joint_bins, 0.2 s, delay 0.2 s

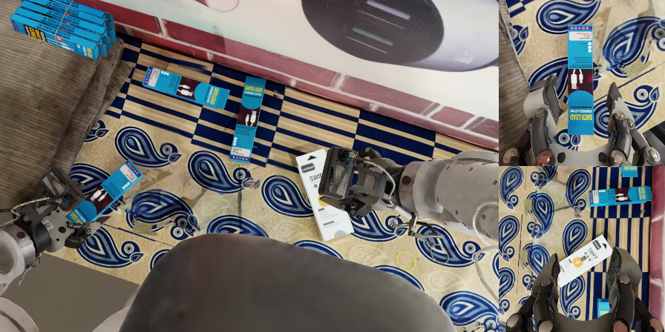R joints 42 -88 -88 -108 -3 -15 -40, 339 -63 148, -4 70 -71, 100 5 0, 66. L joints 145 -70 -112 -120 77 -35 -11, 180 326 41, 62 -34 -71, -48 -88 0, 62. Camera 183 25 1013, 16 5 -99, 30 -95 0

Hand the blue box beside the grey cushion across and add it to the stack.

128 128 128 128 128 128 128 139 126 128 130 132 130 129 130 130
